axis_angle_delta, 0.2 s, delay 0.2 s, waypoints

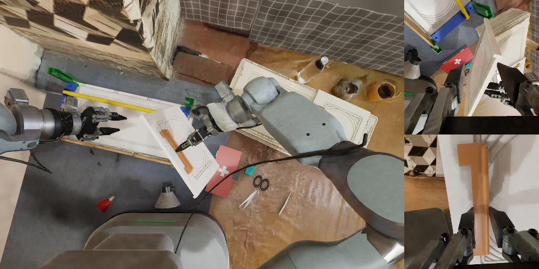R 320 -117 430, -46 76 -45, 32 -33 -89, 20. L 390 46 503, 11 -50 -86, 67 -60 43, 44. Camera 303 -199 1137, 9 2 -100, 0 -100 -2

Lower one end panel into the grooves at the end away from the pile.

right position: -0.2 0.0 0.0; rotation: 0.61 0.79 0.04 0.4; gripper: 0.0
left position: -4.0 -5.0 2.0; rotation: 0.18 -0.41 -0.89 4.0; gripper: 4.4
